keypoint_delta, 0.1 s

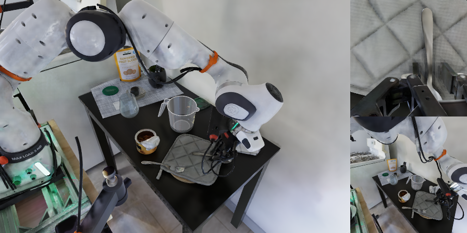R 141 660 523, -38 92 10, 24 0 97, 28. Camera 691, 0 66 75, 100 1 0

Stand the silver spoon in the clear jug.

R500500500501500504499500496
